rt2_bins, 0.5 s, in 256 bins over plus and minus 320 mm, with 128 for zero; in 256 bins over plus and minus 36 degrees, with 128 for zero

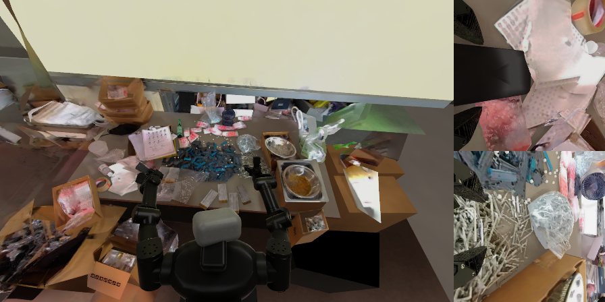R 750 -250 51, 81 0 -59, 0 -100 0, 69. L 631 551 16, 31 56 -77, 91 -41 7, 92. Camera -102 -27 1261, 64 -2 -77, 0 -100 2

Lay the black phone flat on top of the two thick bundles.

0 128 128 128 128 128 128 61 128 128 125 128 128 128 0
